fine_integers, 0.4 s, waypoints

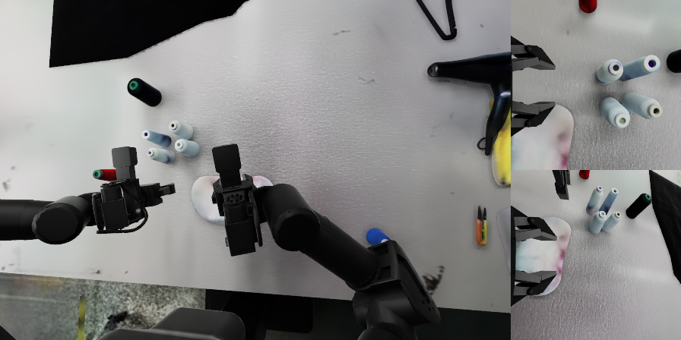R 308 -45 187, 35 29 -89, 20 -95 -23, 50. L 288 190 102, 17 2 -99, 12 -99 0, 53. Camera 296 -200 792, 7 16 -98, 1 -99 -16
30815,-4505,18701,-28120,-2165,-5607,5037,28791,18959,10171,-31143,-1855,-2703,5263

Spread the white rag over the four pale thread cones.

26604,-8664,18829,-30071,2548,-4209,4548,24155,11705,6872,-30532,-6963,-700,4483
